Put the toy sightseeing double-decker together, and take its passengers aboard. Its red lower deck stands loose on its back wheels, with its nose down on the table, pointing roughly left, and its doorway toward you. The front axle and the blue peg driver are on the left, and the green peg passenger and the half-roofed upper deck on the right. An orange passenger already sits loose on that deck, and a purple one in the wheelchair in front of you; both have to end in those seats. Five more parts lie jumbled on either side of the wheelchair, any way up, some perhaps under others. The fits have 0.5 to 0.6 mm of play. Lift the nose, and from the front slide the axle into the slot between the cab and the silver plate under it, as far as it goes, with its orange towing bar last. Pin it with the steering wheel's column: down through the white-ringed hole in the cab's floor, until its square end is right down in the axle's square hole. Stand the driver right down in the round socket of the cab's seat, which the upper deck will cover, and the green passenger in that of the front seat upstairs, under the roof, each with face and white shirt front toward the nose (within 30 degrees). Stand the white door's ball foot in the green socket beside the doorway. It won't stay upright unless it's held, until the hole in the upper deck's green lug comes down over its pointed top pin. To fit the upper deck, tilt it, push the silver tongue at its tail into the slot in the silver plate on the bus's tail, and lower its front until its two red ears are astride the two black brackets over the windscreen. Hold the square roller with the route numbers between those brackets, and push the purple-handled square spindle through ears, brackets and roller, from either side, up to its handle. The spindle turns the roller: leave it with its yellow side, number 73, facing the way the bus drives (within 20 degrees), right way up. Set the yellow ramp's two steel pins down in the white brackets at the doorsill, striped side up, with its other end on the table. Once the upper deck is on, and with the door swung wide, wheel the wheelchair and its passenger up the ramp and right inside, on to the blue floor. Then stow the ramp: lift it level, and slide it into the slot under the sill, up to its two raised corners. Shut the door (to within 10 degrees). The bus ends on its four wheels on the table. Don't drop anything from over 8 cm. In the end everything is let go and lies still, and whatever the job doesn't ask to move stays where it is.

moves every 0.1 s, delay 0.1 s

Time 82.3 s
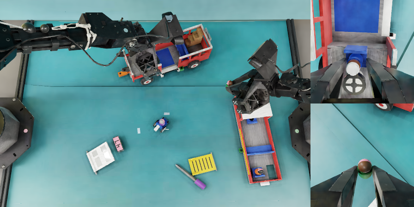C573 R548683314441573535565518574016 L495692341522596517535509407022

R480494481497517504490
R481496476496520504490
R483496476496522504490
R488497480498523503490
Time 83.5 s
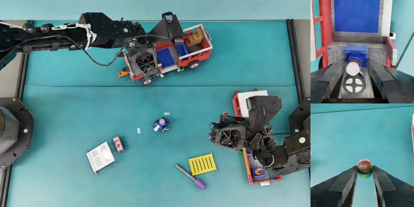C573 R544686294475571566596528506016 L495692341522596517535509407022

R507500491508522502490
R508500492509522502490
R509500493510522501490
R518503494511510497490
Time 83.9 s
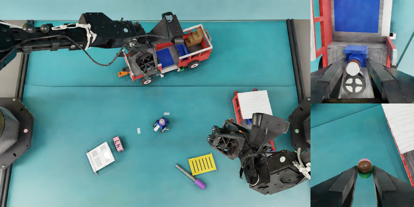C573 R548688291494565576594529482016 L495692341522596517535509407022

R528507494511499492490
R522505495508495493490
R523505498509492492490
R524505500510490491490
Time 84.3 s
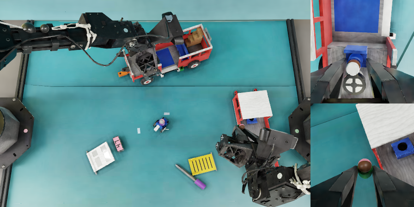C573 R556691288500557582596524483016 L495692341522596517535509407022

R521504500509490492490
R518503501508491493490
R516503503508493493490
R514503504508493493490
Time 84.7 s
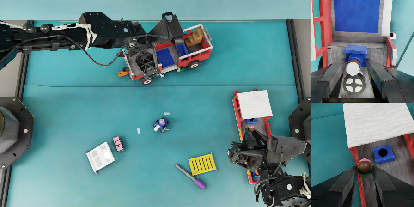C573 R564693288496551586599515496016 L495692341522596517535509407022

R511502503508494494490
R507500503506496496490
R506500504506497497490
R506501505506497496490
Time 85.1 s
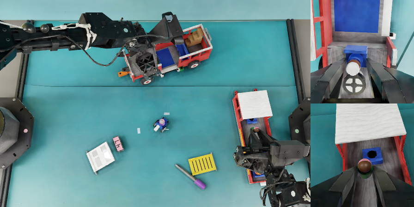C573 R568695288494546589600509503016 L495692341522596517535509407022

R506502505507497495490
R505503504507497495490
R504501504506497496490
R502499504504498497490
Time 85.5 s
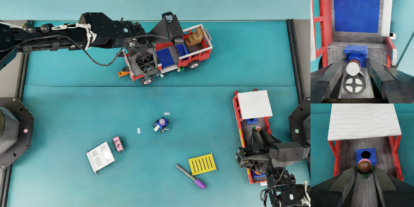C573 R570697289493542591600503506016 L495692341522596517535509407022

R501497504503499498490
R500497503
R500497503
R500497503
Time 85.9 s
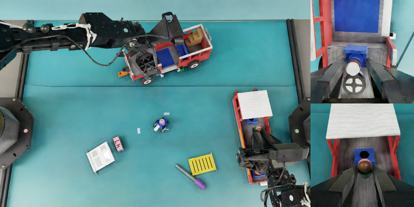C573 R570697289493541591600502507016 L495692341522596517535509407022

R500497503
R500498502
hold
hold
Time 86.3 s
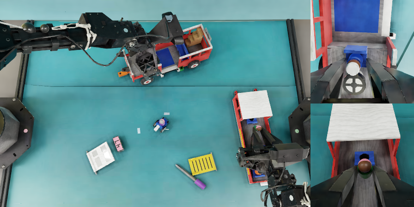C573 R570696290493539592600501507016 L495692341522596517535509407022

hold
R498500507
R498500512
R498501511500501501490
R499501510
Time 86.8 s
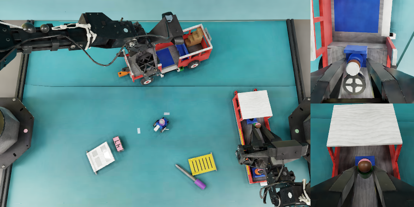C573 R570696292493539592600500508016 L495692341522596517535509407022

R498501509
R498501510
R499501507
R500502506
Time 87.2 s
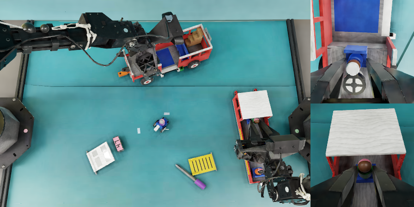C573 R569696295493538592600500508016 L495692341522596517535509407022

R500503506
R500503508500500501490
R500503506
R501502504
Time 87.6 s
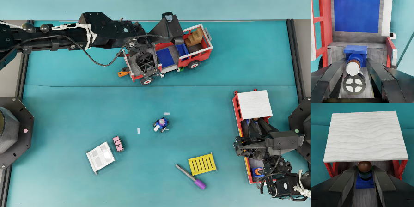C573 R569697297492538592600501508016 L495692341522596517535509407022

R501502502
hold
hold
hold
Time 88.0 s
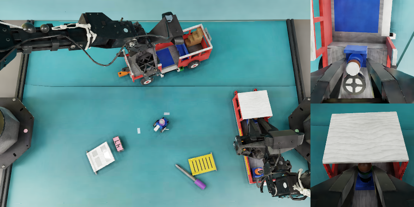C573 R569697298492538592600501509016 L495692341522596517535509407022

hold
hold
hold
hold
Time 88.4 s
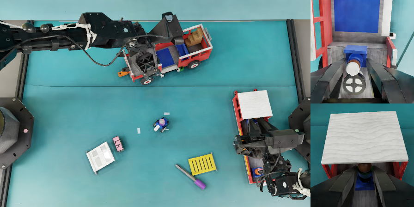C573 R569697298492538592600501508016 L495692341522596517535509407022

R500502500
R500504501
R500503499500499500490
R500502498
R501503495499498499490
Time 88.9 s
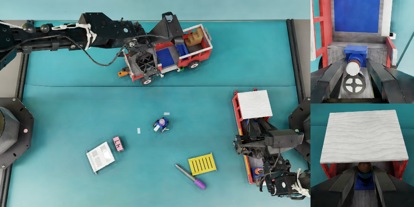C573 R569698298492538592600501508016 L495692341522596517535509407022

R500500500500500500490
hold
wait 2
R501501497500499501490
R501501495
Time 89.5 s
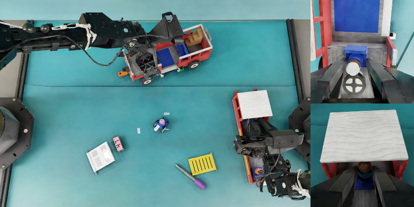C573 R569698298492538592600501508016 L495692341522596517535509407022

R500502496499499500490
R499503496
R500502497
R500501497
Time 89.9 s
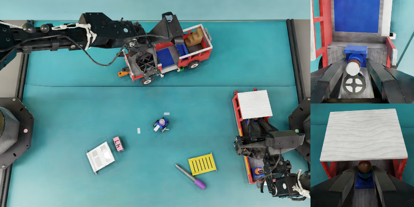C573 R569698298491538592600502509016 L495692341522596517535509407022

R500501497
R500501497
R500501498
hold
hold
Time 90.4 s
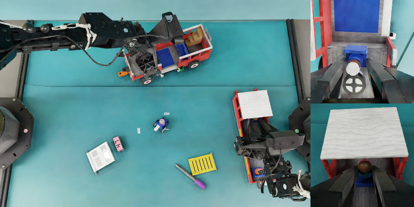C573 R569698297491538592600502509016 L495692341522596517535509407022

R500501500501499499490
R500501501
R500502502
R500502502
R500502501
R500502501
R500502501
R500502501
R500502501
R500502501
R500502501
R500502501
R500502502501500500490
R500502503502500500490
R500503503
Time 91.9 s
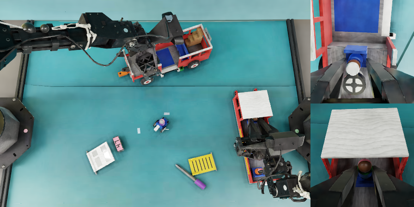C573 R569698297490537593599501510016 L495692341522596517535509407022

R500505503
R501505503
R501505503
R501505503
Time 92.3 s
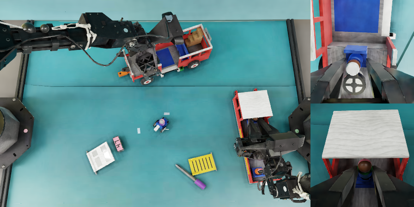C573 R569698298489535593599501511016 L495692341522596517535509407022

R501505503
R501505503
R501505503
R501505503
R501505503
R502505503
R504505502
R503506502
R502507501
R503507502
R503507501
R503507502
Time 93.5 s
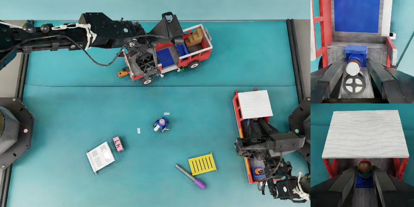C573 R569698298489535593599502511016 L495692341522596517535509407022

R503507502
R502507501
R502507501
R503507502
R503507502
R501501500497504500490
R499494498495506501490
R500494493495505501490
R497494489497502502490
R497495490
R497497490
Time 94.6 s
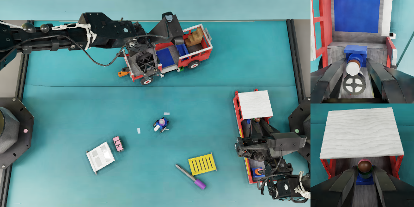C573 R570697296494539592600502506016 L495692341522596517535509407022

R497498490500499501490
R497498489
R498498489
R498499490
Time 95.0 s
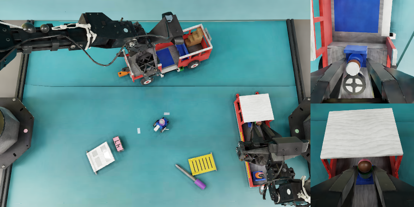C573 R571697293494539592600502506016 L495692341522596517535509407022

R499499491
R498498494
R497498496
R496498498
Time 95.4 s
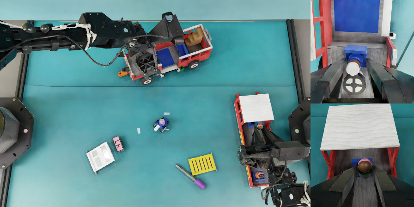C573 R571697291493539592600502506016 L495692341522596517535509407022

R496498498
R497498499
R497499499
R497499499
R498499499
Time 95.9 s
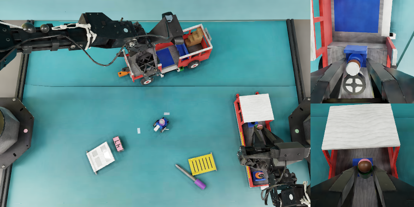C573 R571697290493539592600502506016 L495692341522596517535509407022

hold
hold
hold
R499500505500500499490
R499499509
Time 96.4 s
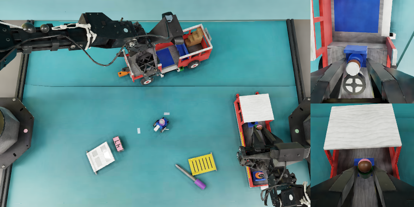C573 R570697290493539592600502507016 L495692341522596517535509407022

R500499511500500498490
R502499512
R503498511
R501500509
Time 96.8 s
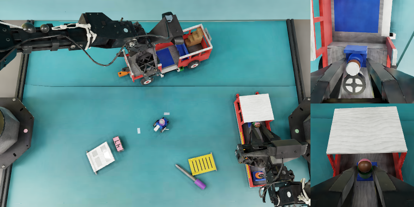C573 R570697292492539592600501508016 L495692341522596517535509407022

R500503509
R501504509
R502502508
R503501506
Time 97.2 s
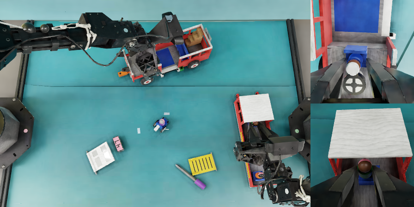C573 R568697294492539592600501508016 L495692341522596517535509407022

R504501505
R504501504
R504500504
R504500504
R503500504
R502500502
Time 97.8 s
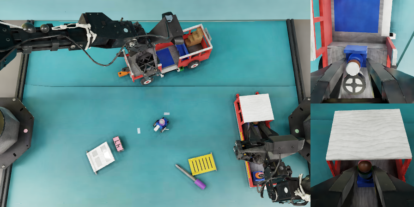C573 R569697295492539592600501508016 L495692341522596517535509407022

R501500502
hold
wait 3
R501501500501500499490
R502503501
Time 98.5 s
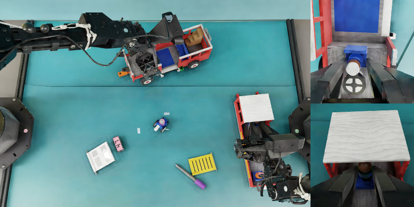C573 R569698295493539592600500507016 L495692341522596517535509407022

R502502500
R501501497
R500500500
R500500500
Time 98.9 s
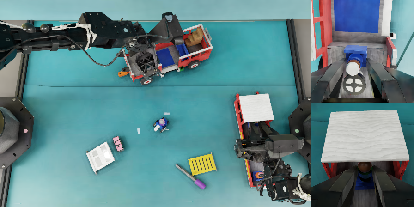C573 R570698296494538592600500507016 L495692341522596517535509407022

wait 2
R500500497500499501490
R500501495
R500501495499499501490
R500502496
R499502497
R499501498
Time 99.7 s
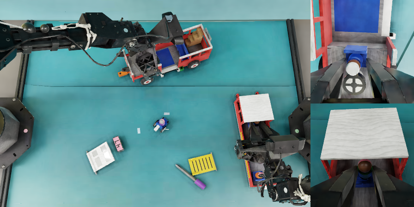C573 R570698295493539592600501507016 L495692341522596517535509407022

R499501498
R499501498
R499501498
R499501498
R500501498
R499501498
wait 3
R501499501500500499490
R501498502499501499490
R500499502496502498490
R499499502493504498490
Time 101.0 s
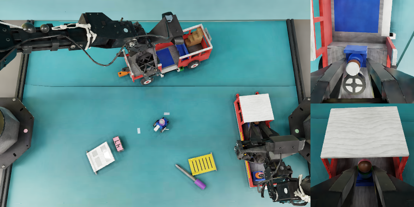C573 R570699295493539592600500508016 L495692341522596517535509407022

R499498503492505498490
R498498502491505499490
R499499503495504500490
R500499503498502500490
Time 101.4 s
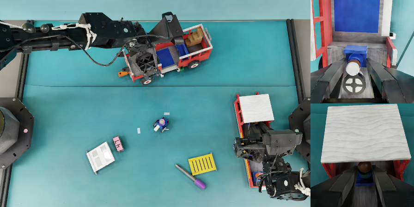C573 R570699295498547588600498504016 L495692341522596517535509407022

R500501502
R500503502
R500504501
R499504499499500500490
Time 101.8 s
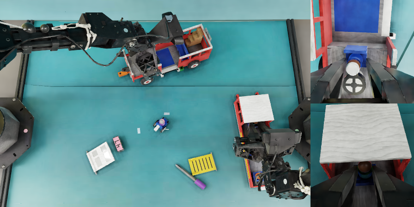C573 R570699295498548587600498503016 L495692341522596517535509407022

R500503500
R500500500500500500490
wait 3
R500501500500500500514
R500500500500500500507
hold
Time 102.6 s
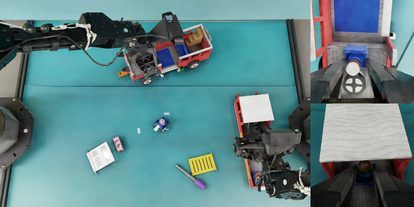C573 R570700295498548588600498504021 L495692341522596517535509407022

hold
hold
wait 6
R499494489 L499486496501501499500
R498489477499499500500 L499472493
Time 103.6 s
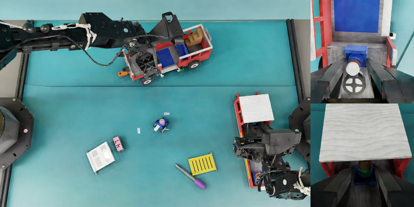C573 R570700295498548588600498503022 L495692341522596517535509407022

R496485475497498503500 L494461490501502498500
R496485478495498504500 L491452487501502497500
R496489487496499504500 L491461489501502497500
R492488490493501507500 L485467488
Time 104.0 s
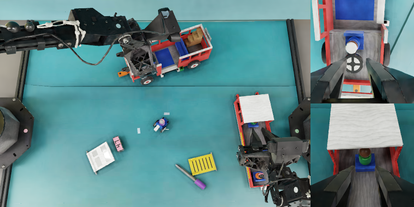C573 R570695288496550587600500505022 L492683338522596516535508407022

R487485491490502510500 L478469485501500499500
R486485493490503510500 L478471486
R486488496489500510500 L477474486
R486491498488496512500 L475477486
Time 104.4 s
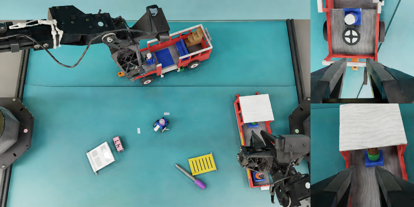C573 R567690285492558581599511503022 L485675333521596516534508406022

R484492498486493513506 L476483490501499499500
R482492497485491514506 L479490495
R477492497485492515500 L487494498
R474492496485492515500 L494494501
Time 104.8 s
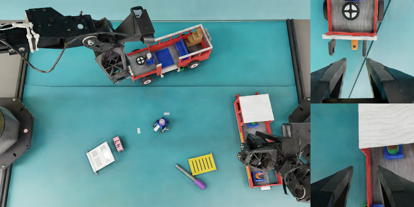C573 R561687284475568569596527508027 L477671330521596516534508407022

R469491496485493515500 L499494502
R465491496485492515500 L500495502
R460491496487493514500 L500495502
R458491495488493512500 L500494502
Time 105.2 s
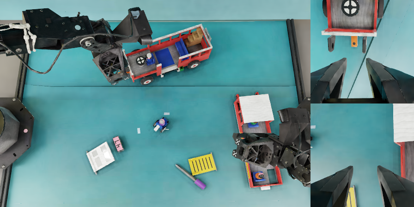C573 R551684282457573553589545509027 L476671329521596516534508406022

R457491494489494511500 L500495502
R454490493490494511500 L500497502
R452492494491493510500
R450493495492492509500
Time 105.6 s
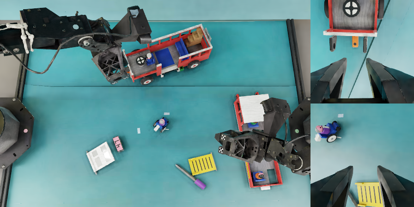C573 R538682281445573540582557508027 L476670330522596517534509407022

R463494497494494506500
R463495497495494506500
R458496496494493506500
R452495496493492506500
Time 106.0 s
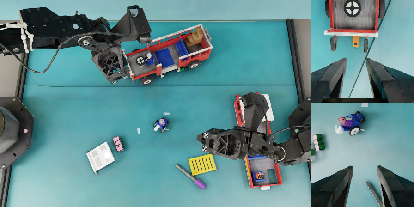C573 R526682279437572530577563509027 L476670330522596517535509407022

R464495498495494505500
R464496498495493504500
R458496497495491504500
R452497499495489505500
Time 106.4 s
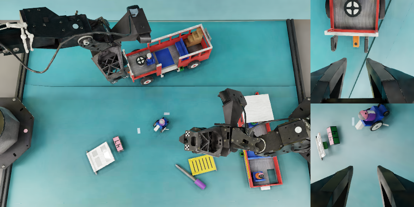C573 R514682278433571520574567510027 L476670330522596517535509407022

R464496500497492504500
R464497500496491504500
R458498498495489504500
R452499499494488504500
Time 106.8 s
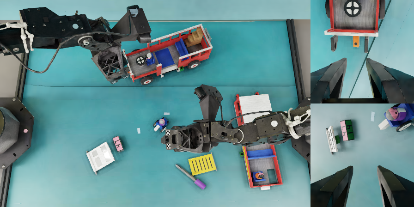C573 R502683278429570509570570514027 L476670330522596517535509407022

R465497500496491503500
R465498500495490504500
R460500499494487505500
R459500500494487506500
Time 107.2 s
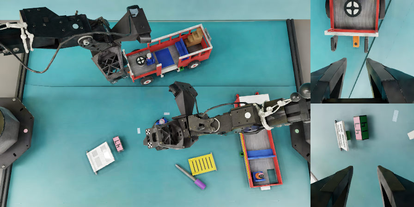C573 R491685277428569495567572520027 L476670330522596517535509407022

R460500501493488507500
R463499499493487507500
R468499500494487506500
R473498501496490505500
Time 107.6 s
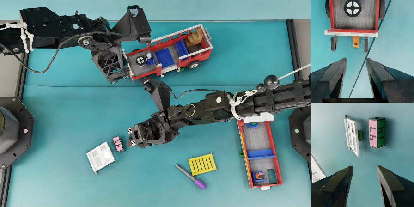C573 R480689276427565479561576523027 L476670330522596517535509407022

R477498500497492504500
R480496500497493503500
R483495500498495503500
R485494500499497503500
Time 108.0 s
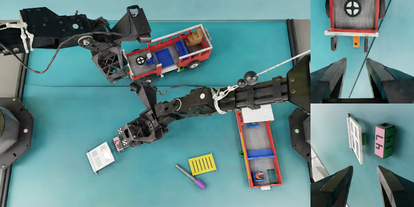C573 R474692275429563469558577526027 L476670330522596517535509407022

R486494500499499503500
R487493499500499504500
R487494498500499504500
R488494498500498504500
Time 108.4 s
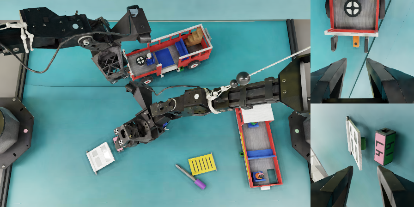C573 R472694275429563468558577526027 L476670330522596517535509407022

R489491498500498503500
R491489498500498503500
R492488498500499503500
R492488498500499504500
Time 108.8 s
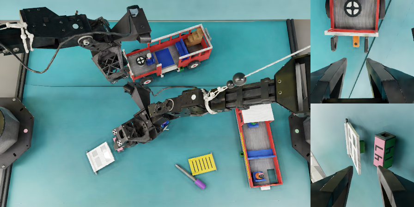C573 R471695275430563468558577527027 L476670330522596517535509407022

R492488498499499504500
R493488498500499504500
R495490498
R496492499
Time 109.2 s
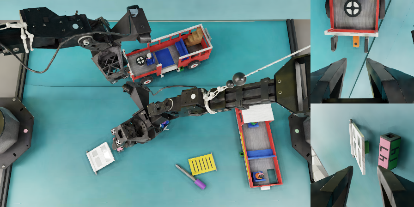C573 R470694275428562468556578526028 L476670330522596517535509407022

R497493500
R498495499
R499497499
R499497499
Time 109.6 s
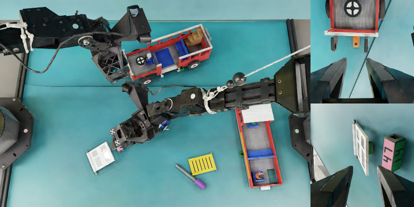C573 R469693275428561468555579527028 L476670330522596517535509407022

R499497500
R500497500
R500498500
R500498500
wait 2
